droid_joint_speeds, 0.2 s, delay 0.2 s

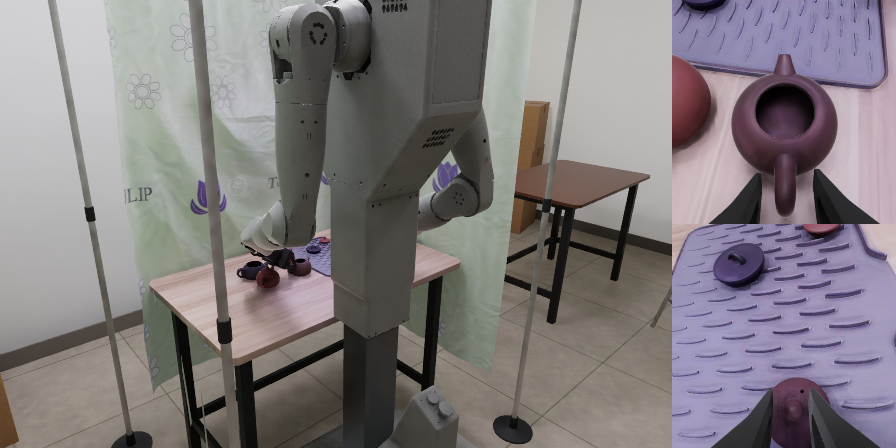R joints 20 -6 -3 78 -13 -7 12, 422 -265 36, 78 14 -61, 2 -98 -20, 22. L joints -2 5 -15 -68 -33 -2 55, 435 -1 54, 14 -72 -68, -98 -21 1, 31. Torso joints -52. Base. Camera -937 842 793, 75 -57 -34, -61 -80 0

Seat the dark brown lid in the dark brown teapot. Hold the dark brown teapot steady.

[0.00, 0.00, 0.00, 0.00, 0.00, 0.03, 0.00, 0.95, 0.00, 0.00, 0.00, 0.00, 0.00, -0.02, -0.03, 0.96, 0.000, 0.000, 0.000, 0.00]
